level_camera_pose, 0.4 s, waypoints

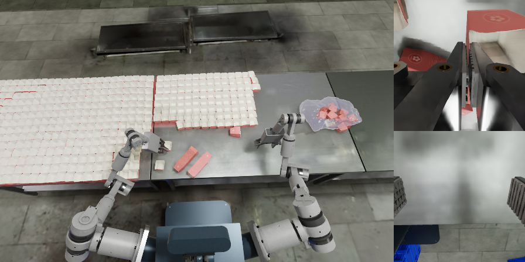R 399 1129 435, 1 100 -4, 100 -1 3, 81. L -200 1150 425, 38 92 7, 9 -12 99, 2. Camera 1256, -1 90 43, 100 1 0
R600782359501600496600499503081 L450788356538592507509488599002

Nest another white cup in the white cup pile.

L441785337537592508511487598003
